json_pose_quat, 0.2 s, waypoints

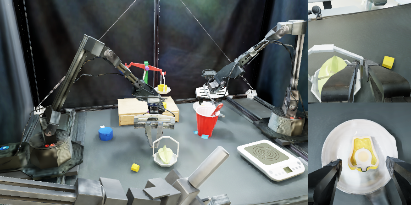R 282 -234 52, 64 -9 -76, -14 -99 0, 58. L -69 126 73, -91 23 -34, 24 97 2, 3. Camera -745 287 525, 90 -21 -39, -23 -97 1
{"right": {"position": [0.282, -0.234, 0.052], "rotation": [0.024, 0.937, -0.064, 0.342], "gripper": 0.058}, "left": {"position": [-0.069, 0.126, 0.073], "rotation": [0.567, -0.096, -0.814, -0.077], "gripper": 0.003}}

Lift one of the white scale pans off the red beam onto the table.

{"right": {"rotation": [0.025, 0.937, -0.064, 0.342]}, "left": {"position": [-0.071, 0.125, 0.065], "rotation": [0.569, -0.103, -0.812, -0.074], "gripper": 0.000}}
